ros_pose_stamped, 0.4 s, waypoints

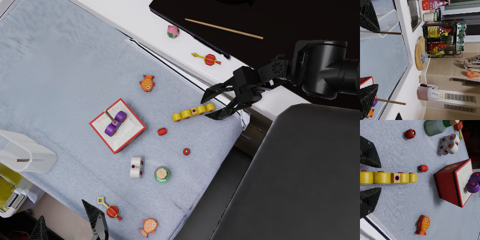R 246 -216 30, 50 58 -64, 77 -64 1, 35. L 367 178 256, 81 -56 -17, -57 -82 0, 84. Camera 176 27 926, 12 -19 -97, -84 -55 0
right_pose: {position: {x: 0.2462, y: -0.2159, z: 0.0301}, orientation: {x: -0.821, y: -0.384, z: -0.385, w: 0.176}}
right_gripper: {position: 0.0353}
left_pose: {position: {x: 0.3673, y: 0.1777, z: 0.2561}, orientation: {x: 0.731, y: -0.231, z: 0.613, w: 0.192}}
left_gripper: {position: 0.0845}

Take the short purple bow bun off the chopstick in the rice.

right_pose: {position: {x: 0.2526, y: -0.2149, z: 0.0571}, orientation: {x: -0.808, y: -0.422, z: -0.367, w: 0.184}}
right_gripper: {position: 0.0350}
left_pose: {position: {x: 0.3672, y: 0.1775, z: 0.2561}, orientation: {x: 0.731, y: -0.231, z: 0.613, w: 0.192}}
